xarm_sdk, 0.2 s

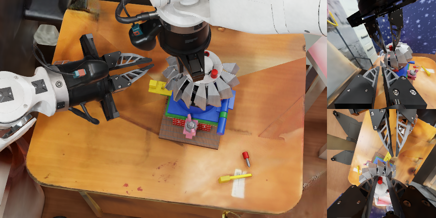R 469 -32 235, 0 -4 -100, 97 24 -1, 23. L 482 43 208, 39 -86 -32, -90 -29 -31, 6. Camera 95 19 924, 39 -1 -92, -2 -100 0
right.set_servo_cartesian([468.8, -32.3, 234.9, -179.4, 2.4, 104.0])
right.set_gripper_position(240)
left.set_servo_cartesian([482.4, 43.4, 208.0, -135.3, -63.6, -113.5])
left.set_gripper_position(64)

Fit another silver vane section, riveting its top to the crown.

right.set_servo_cartesian([468.8, -32.3, 234.9, -179.4, 2.3, 104.0])
right.set_gripper_position(264)
left.set_servo_cartesian([483.8, 43.8, 209.5, -134.9, -63.7, -113.7])
left.set_gripper_position(61)
